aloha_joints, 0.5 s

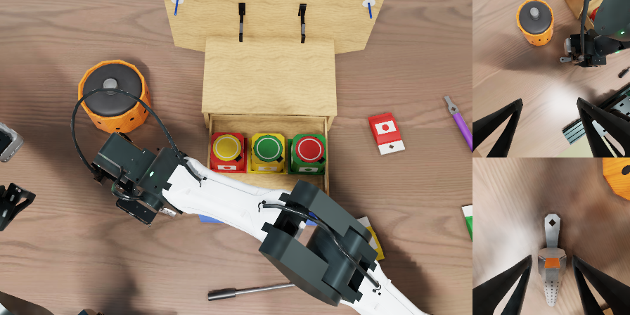R joints 61 137 106 -37 -1 -1, 273 224 28, 18 33 -93, 88 -48 0, 58. L joints 44 83 75 -77 24 78, 231 386 216, 35 -24 -91, -55 -83 0, 82. Camera 11 34 915, 35 2 -94, 1 -100 -2
[0.767, 1.452, 1.315, -1.346, 0.422, 1.363, 0.90, 1.064, 2.391, 1.853, -0.648, -0.011, -0.025, 0.64]

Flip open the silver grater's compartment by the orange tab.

[0.758, 1.439, 1.301, -1.338, 0.417, 1.362, 0.90, 1.054, 2.331, 1.929, -0.759, -0.013, -0.025, 0.64]
